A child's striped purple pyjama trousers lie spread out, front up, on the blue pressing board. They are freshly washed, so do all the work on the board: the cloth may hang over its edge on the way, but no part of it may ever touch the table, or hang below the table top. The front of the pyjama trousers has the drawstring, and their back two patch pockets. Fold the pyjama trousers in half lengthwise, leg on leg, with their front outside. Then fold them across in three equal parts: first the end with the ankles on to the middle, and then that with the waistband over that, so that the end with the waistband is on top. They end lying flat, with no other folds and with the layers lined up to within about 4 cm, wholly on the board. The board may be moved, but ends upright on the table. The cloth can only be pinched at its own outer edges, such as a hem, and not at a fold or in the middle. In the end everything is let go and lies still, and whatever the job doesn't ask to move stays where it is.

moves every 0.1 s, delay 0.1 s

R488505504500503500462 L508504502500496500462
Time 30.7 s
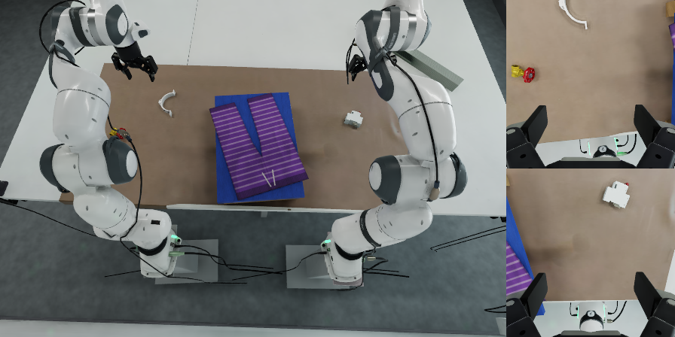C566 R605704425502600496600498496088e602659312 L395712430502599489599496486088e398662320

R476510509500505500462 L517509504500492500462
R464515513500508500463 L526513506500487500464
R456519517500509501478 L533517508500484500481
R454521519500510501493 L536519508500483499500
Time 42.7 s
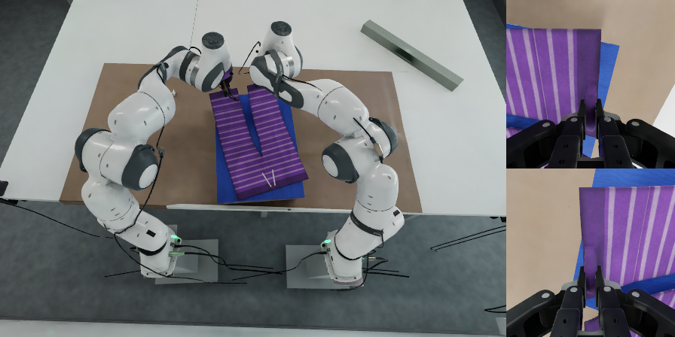C566 R507742455481596521528526407012e578673336 L472741446502596526474475593012e411664324

R521428446522507504490 L508431455523504505490
R518447455516505503490 L504451462517503503490
R519448455515503504490 L503453462517505502490
R519445459517502504490 L503451464519508502490
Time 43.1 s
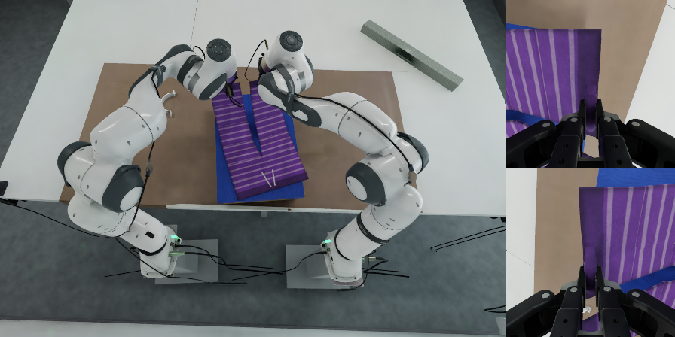C566 R510725443478590539522543413012e588662317 L475723436499590543479458588012e406660310

R518438459519498505490 L506445462520513502490
R518433453519495506490 L509440456521517501490
R517430450519492506490 L508437453521520501490
R517428449519490505490 L506436453521522502490
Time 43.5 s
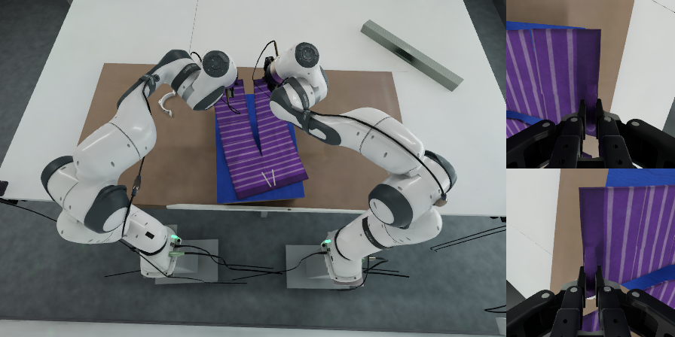C566 R514710433472581551522557421012e598658302 L479708428504582557489443582012e401659298

R514432454518487505490 L505440458519523502490
R510436459517485505490 L505444462517524501490
R505442466514483506490 L507451468515525500490
R503446472511480507490 L508455472512527498490
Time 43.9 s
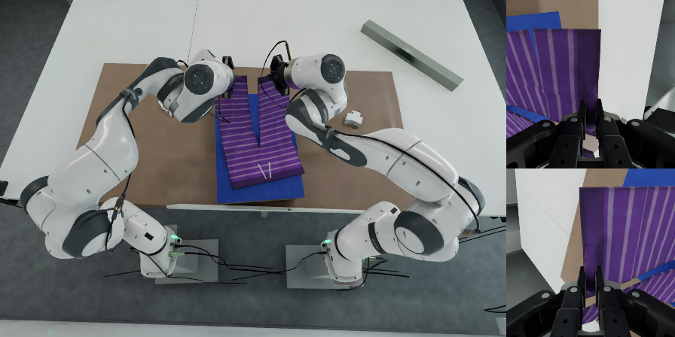C566 R517692421462571559528570434012e610658287 L483689418517571568506430571012e392660286

R501446476510479507490 L509458474510528497490
R500445477510479507490 L510458475509528496490
R499444477509479508490 L510457474509528496490
R498443477509478508490 L511455474510528496490
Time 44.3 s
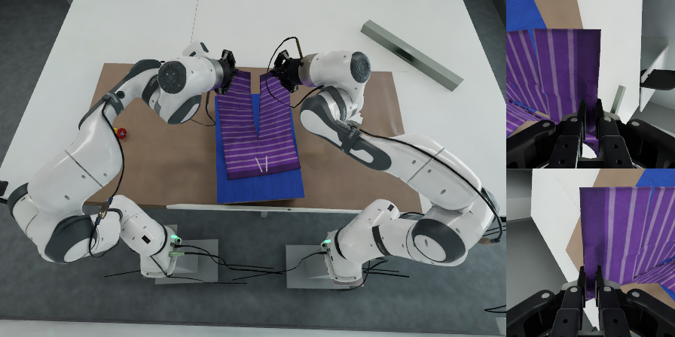C566 R518680415446563556537577448012e620660284 L486677413537565567522424562012e384662284

R498442478509478508490 L510454474510528496490
R499442478508477507490 L509452475509528495490
R497442479506476507490 L507451477508528495490
R496441479505475508490 L506450479506529495490
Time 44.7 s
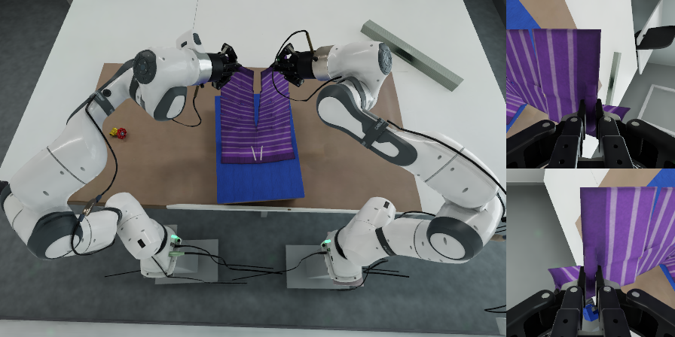C566 R517669410431556547542583462012e628662287 L489667408555559558535420549012e376663288

R493441480504475508490 L505451479505529495490
R490441481504475508490 L504450479504529495490
R487442482504475508490 L504451479504529495490
R485443483504475508490 L503452479504529495490
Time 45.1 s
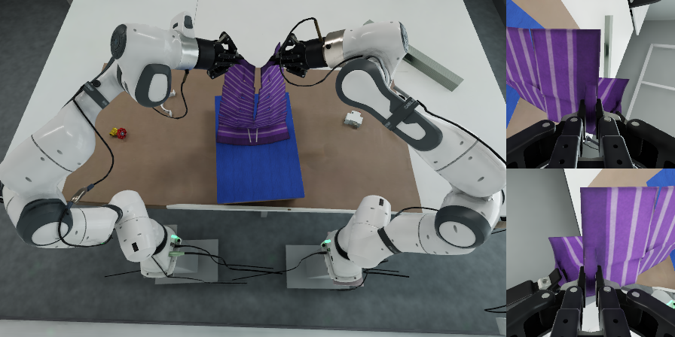C566 R515657405418550529544587476012e633664294 L491656405572556542543417536012e370664296

R482448486505475508490 L502455480504529495490
R480453489505476508490 L501459481504529495490
R471457490504479507490 L493462482504526495490
R463459490504481506490 L486464484503522496490
